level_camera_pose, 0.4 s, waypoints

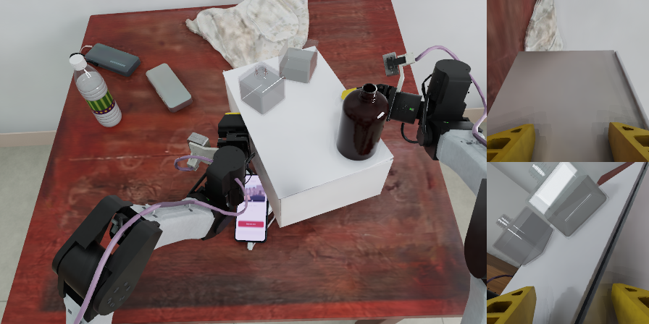R 179 624 526, -90 11 42, 36 73 58, 55. L -59 689 511, 6 10 99, -3 -99 10, 52. Camera 847, -6 86 52, 100 6 0
R545656382410511542536573558055 L485672378506510599497401510052

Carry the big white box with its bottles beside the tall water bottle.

R525652371403508521521571568053 L483667372526502596494400503055
